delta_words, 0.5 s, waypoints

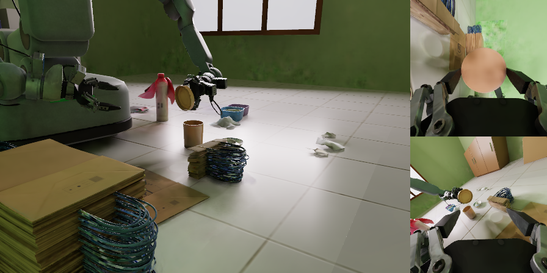R -258 165 928, 90 23 36, 25 41 -88, 101. L -73 195 1105, -35 14 -93, -4 -99 -13, 91. Camera 413, 0 29 96, 100 0 0

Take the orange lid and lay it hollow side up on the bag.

R right 36 up 2 away 25 tipaway 3 ccw 9 tipright 5 L left 43 up 19 near 52 tipnear 8 ccw 2 tipleft 11 close 11
